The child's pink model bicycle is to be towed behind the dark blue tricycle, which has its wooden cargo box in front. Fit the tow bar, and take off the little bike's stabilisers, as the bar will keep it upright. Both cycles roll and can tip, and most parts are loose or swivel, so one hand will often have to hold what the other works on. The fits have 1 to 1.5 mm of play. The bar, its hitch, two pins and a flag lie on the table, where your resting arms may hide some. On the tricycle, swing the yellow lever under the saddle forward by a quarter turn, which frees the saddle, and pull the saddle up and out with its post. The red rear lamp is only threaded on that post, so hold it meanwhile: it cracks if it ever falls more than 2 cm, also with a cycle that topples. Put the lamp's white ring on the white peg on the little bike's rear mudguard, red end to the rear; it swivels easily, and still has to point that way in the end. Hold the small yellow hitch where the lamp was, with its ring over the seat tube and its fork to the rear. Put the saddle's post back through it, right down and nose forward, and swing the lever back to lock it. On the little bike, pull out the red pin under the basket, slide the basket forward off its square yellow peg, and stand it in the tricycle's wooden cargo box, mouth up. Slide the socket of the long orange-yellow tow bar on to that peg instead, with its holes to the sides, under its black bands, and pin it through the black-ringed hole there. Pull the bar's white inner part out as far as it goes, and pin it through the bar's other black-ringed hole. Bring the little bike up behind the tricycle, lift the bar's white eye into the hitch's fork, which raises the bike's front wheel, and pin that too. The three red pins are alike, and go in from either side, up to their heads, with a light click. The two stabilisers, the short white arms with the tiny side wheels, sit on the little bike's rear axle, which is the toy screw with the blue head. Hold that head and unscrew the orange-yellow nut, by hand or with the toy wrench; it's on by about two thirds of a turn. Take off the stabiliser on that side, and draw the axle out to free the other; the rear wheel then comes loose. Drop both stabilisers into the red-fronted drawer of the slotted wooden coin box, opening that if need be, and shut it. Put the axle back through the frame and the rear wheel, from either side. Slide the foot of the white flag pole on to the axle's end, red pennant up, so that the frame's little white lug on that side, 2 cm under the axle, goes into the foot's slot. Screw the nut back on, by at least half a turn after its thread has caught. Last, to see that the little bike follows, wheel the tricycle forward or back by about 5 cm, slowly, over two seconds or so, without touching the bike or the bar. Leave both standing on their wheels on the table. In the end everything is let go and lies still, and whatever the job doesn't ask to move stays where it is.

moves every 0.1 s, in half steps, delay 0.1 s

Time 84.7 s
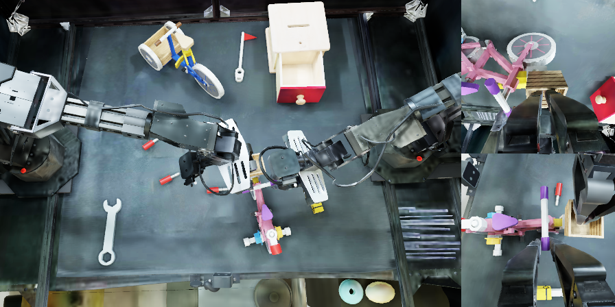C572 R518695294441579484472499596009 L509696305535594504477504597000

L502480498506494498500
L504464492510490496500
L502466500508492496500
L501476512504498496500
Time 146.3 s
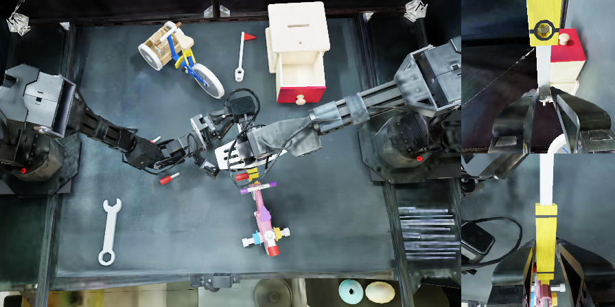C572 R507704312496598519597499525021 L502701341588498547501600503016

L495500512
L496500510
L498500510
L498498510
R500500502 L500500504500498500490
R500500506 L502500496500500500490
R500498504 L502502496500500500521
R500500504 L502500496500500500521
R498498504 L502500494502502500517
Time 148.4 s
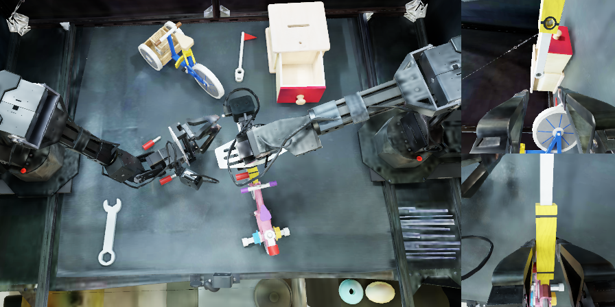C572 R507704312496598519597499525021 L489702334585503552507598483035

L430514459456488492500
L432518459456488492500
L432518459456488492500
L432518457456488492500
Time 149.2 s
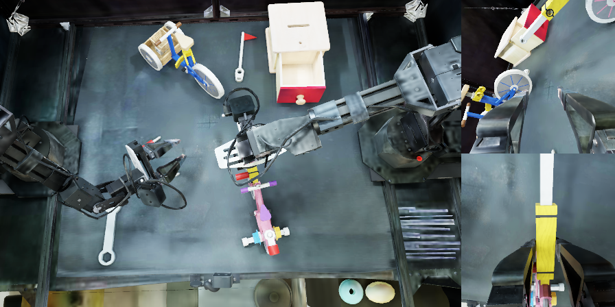C572 R507704312496598519597499525021 L467705318579522557525574437035

L436520453458488494500
L436522453458488494500
L436522453458490492500
L436524453458490494500
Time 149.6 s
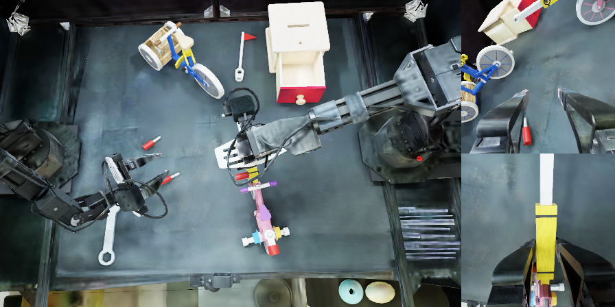C572 R507704312496598519597499525021 L456707310576533556535552422035

L440530453458490494500
L444536455460490494500
L461526472476494499500
L483536487478494499500
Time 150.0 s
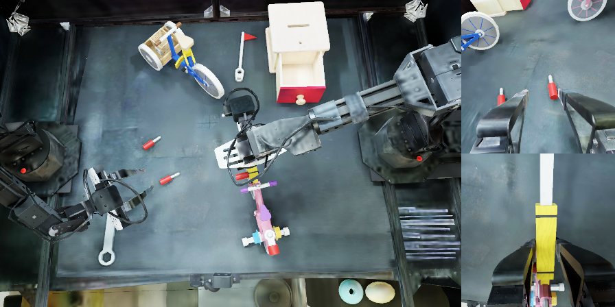C572 R507704312496598519597499525021 L447711301575542551543527414035

L498546496476492497500
L504546500478494497500
L510540508486496499500
L513532515490496502500
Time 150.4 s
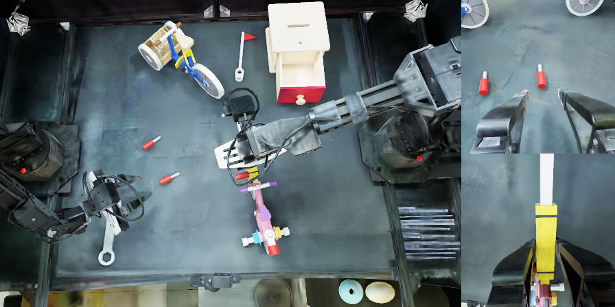C572 R507704312496598519597499525021 L446716299575547546547510412035

L513528517494498502500
L513524517496498502500
L509524516496500502500
L509522516496500502500
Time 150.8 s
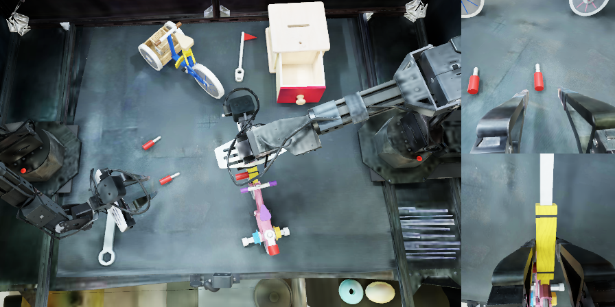C572 R507704312496598519597499525021 L449719300575549544549502413035

L509522514498498502500
L507522514500498504500
L503518512
L498516510504502504500
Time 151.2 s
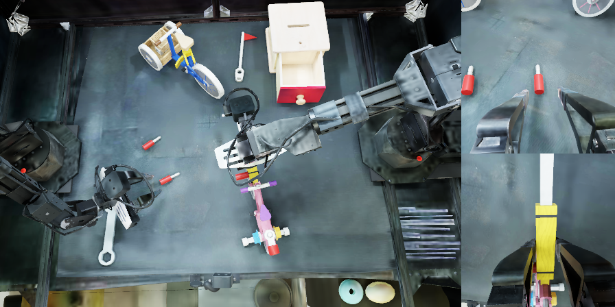C572 R507704312496598519597499525021 L451720301575551543551497414035

L498512510504502504500
L496512510506502504500
L496512510506500506500
L498510508506500504500
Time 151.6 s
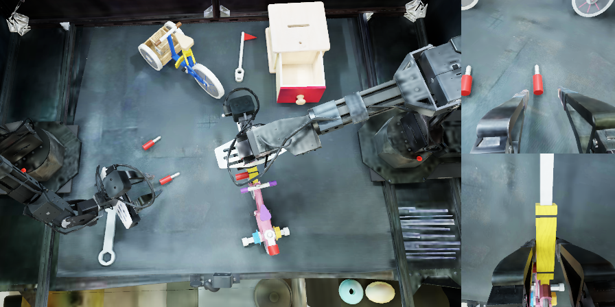C572 R507704312496598519597499525021 L451721301575551542550496414035

L498510510506500504500
L498506506
hold
hold
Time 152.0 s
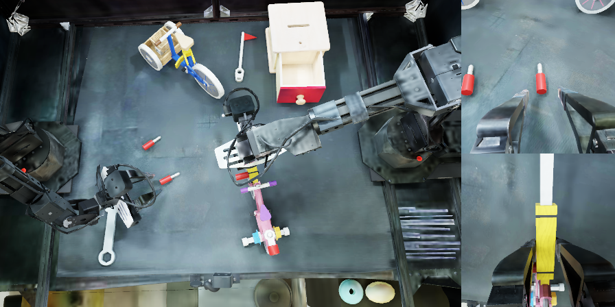C572 R507704312496598519597499525021 L451722302574551543551499414035

hold
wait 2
L508504504
L514508509
L516512509
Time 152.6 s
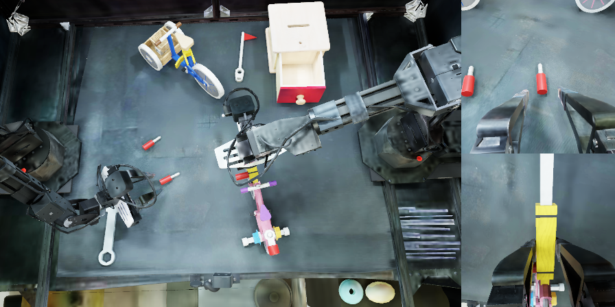C572 R507704312496598519597499525021 L451722302574551543550500413035

L510508504
L508508502
L512508503
L514510507
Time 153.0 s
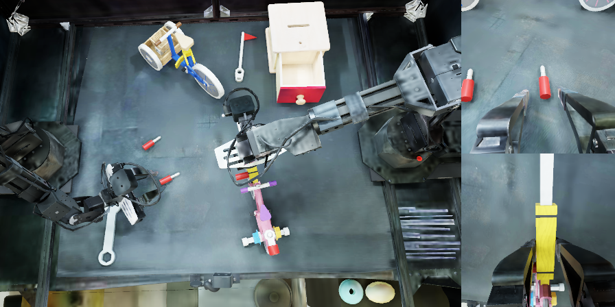C572 R507704312496598519597499525021 L453724304574551543550501413035

L516508505
L512504501
L508502496
L506500494494498498500
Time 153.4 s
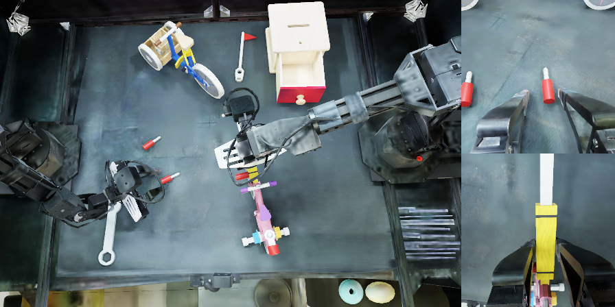C572 R507704312496598519597499525021 L454726306574551544550502413035

L506500492494498498500
L504498494
L506498494
L506496494
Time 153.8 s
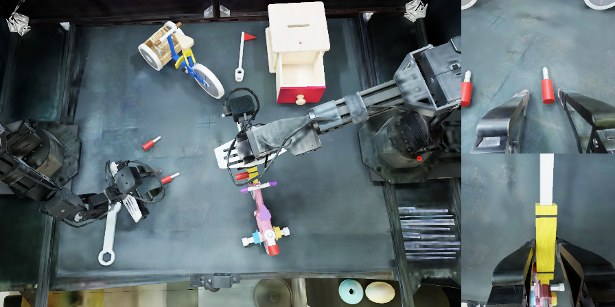C572 R507704312496598519597499525021 L454726306574552543550501413035

L504498496
hold
hold
hold
L502498498500500498464
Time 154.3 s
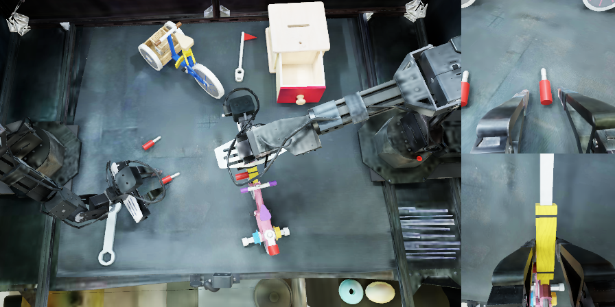C572 R507704312496598519597499525021 L455726305574552543550500414035

L500498498500500498464
L500500498500500500477
L500500498500500500487
L500500498500500500487
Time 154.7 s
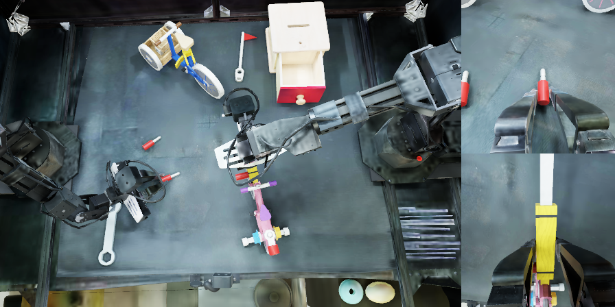C572 R507704312496598519597499525021 L455725305574551543551499414013

L500500498500502500487
L500470500510504502490
L502438502516506505490
L512426503526508505490
L518434505532510506490
L526448507536512506490
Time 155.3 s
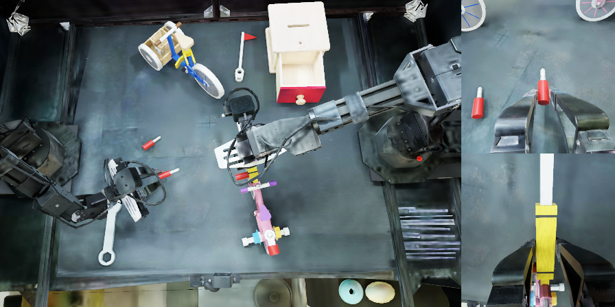C572 R507704312496598519597499525021 L456717306574549547547512413013

L533454512536512506490
L543460516536510506490
L549464520538510506490
L553470521540512508490
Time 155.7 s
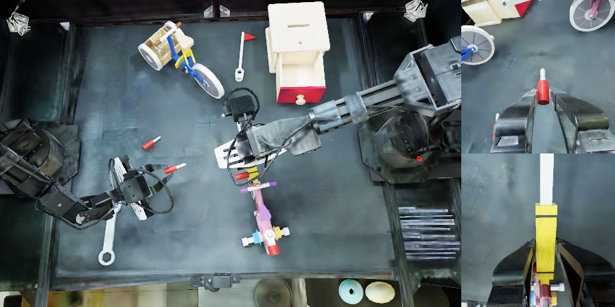C572 R507704312496598519597499525021 L462710308576541551539534414013

L555476519540512508490
L555478521540512508490
L555478521540512508490
L555480521540512508490
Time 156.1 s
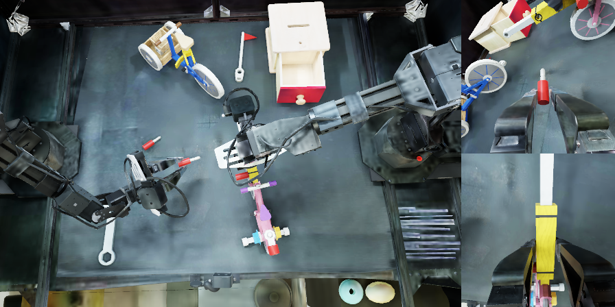C572 R507704312496598519597499525021 L470706311577533554530557423013

L555478519540512506490
L555480517540512506490
L555482517538512506490
L539486512524508503490
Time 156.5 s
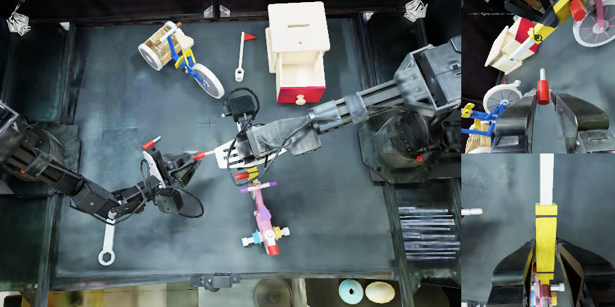C572 R507704312496598519597499525021 L479703314580524555520575437013

L535488512520506503490
L534490508522506503490
L534490508522506503490
L528492505516504501490
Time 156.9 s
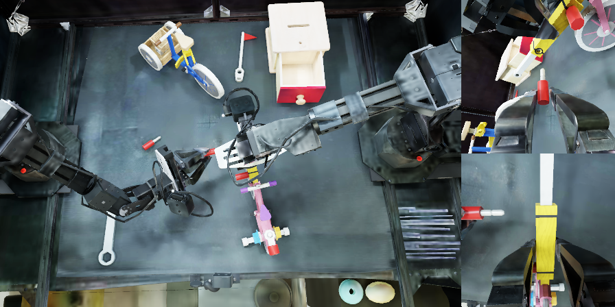C572 R507704312496598519597499525021 L485702315582519554515584448013

L522494505508502500490
L520496507
L518494507
L518496507
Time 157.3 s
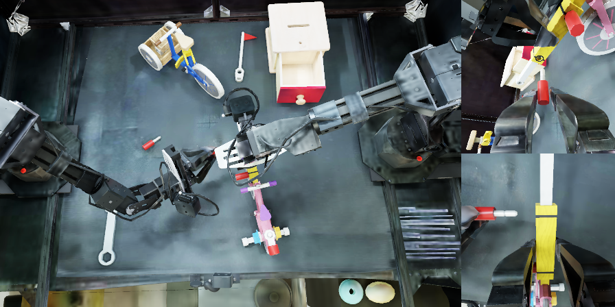C572 R507704312496598519597499525021 L489702316583517554513587453013

L520494505
L518494505
L514496503
L508496502
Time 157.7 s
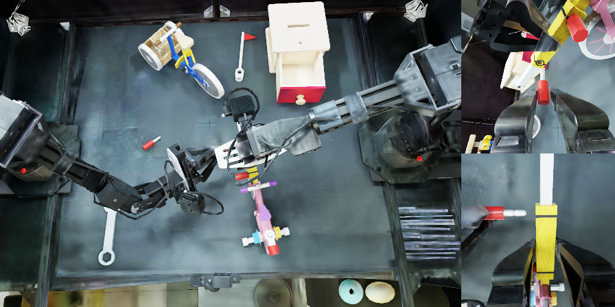C572 R507704312496598519597499525021 L491702317583517554513587453013

L506496502
L504496502
L504496502
L504496502
L502498502
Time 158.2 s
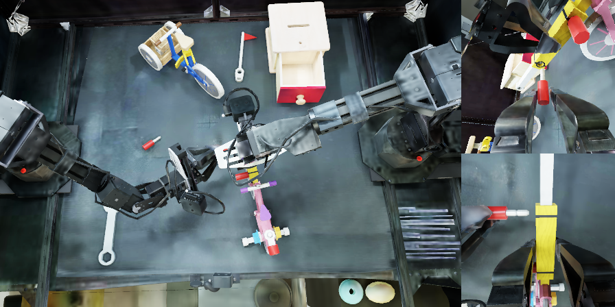C572 R507704312496598519597499525021 L492702317583517554513587453013

hold
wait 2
L506498498
L512496501
L510498498
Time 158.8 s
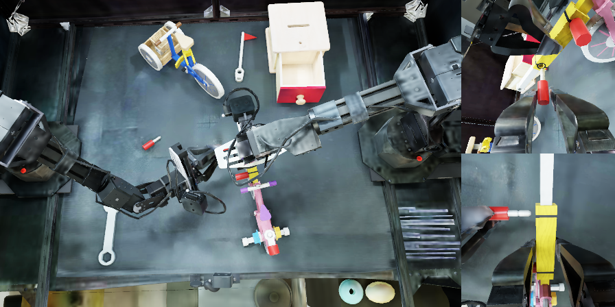C572 R507704312496598519597499525021 L492701317583517554514587452013

L504500500
hold
hold
L506502502502500500490
L512502503
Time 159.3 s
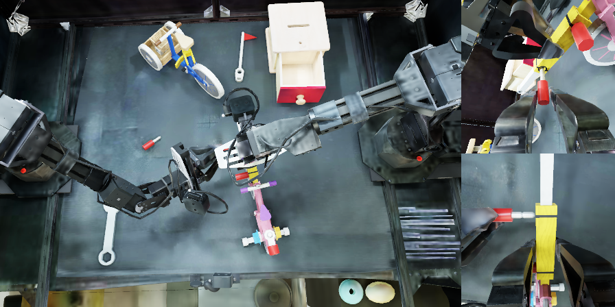C572 R507704312496598519597499525021 L493701317583516554514587452013

L512502503
L514502505
L514500505
L514500503
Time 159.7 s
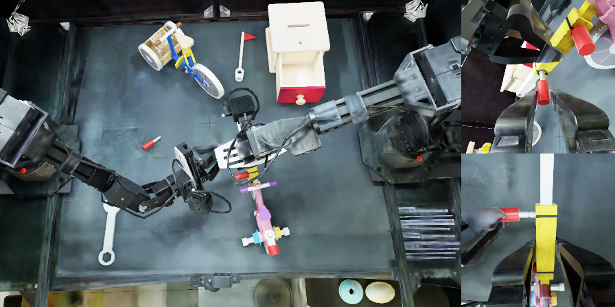C572 R507704312496598519597499525021 L495701318583516554514587453013

L514498503
L516500503
L514500503
L514500503
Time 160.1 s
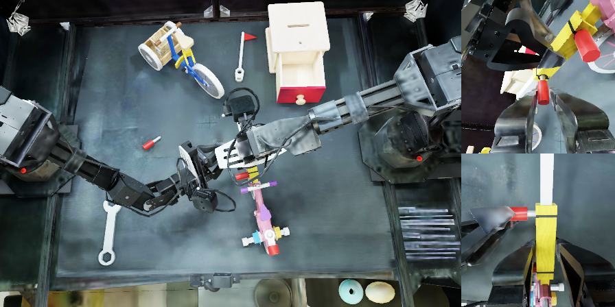C572 R507704312497598519597499525021 L498701318583516554514587453013

L514500503
L514500501
L514498501
L516500503
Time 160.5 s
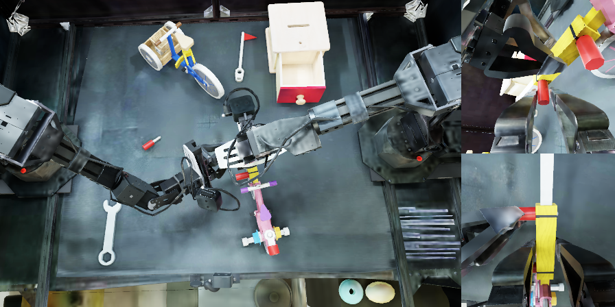C572 R507704312497598519597498525021 L500701319583516554514587453013

L516500505
R496498500 L500500500
R494498500 L500500500
R494500502
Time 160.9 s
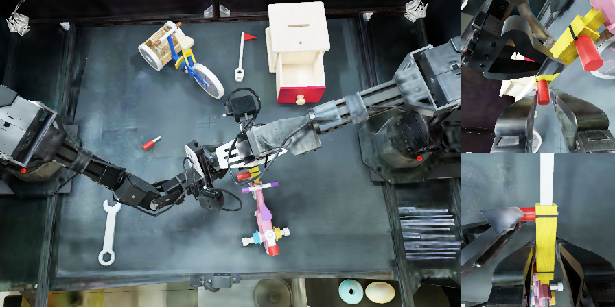C572 R508704312498598519597497524021 L501701319583516554514587453013

R494500502
R498500500502498502490 L500502500500500500517
R502500500502500500490 L500500498500500500517
L482498489500500502514
L467496478
L445494471486492503500
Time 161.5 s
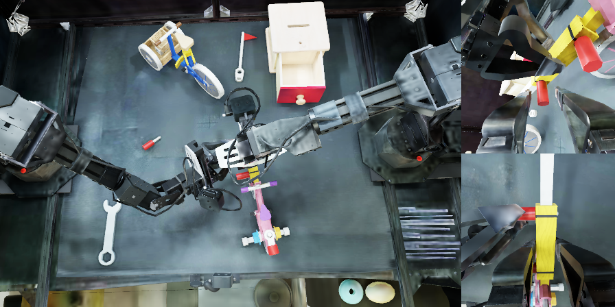C572 R507704312497598519597498524021 L500702319582517555514587453029

L432490463474486505500
L427494475466480506500
L425502486462478508500
L424508498461476510500
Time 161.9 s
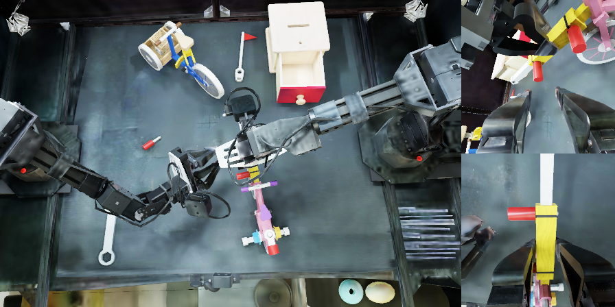C572 R508704312498598520597498524021 L490701314576527559516580442029

L424512504459476510500
L426514506459476510500
L428516509459476510500
L427516513461476512500
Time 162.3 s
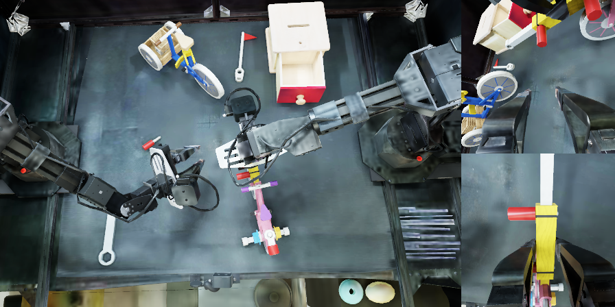C572 R508704312498598520597497524021 L478703315565545561524565428029

L427516515461476512500
L427516519461476510500
L429518523459476510500
L431520523459476510500
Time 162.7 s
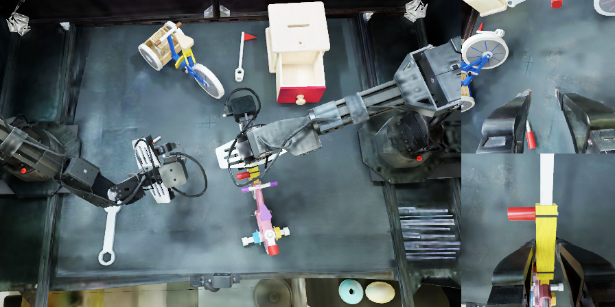C572 R508704312498598520597497524021 L467705318553562557532548418029

L431520523459476512500
L429522521461476512500
L431524519461476510500
L433528517461476510500
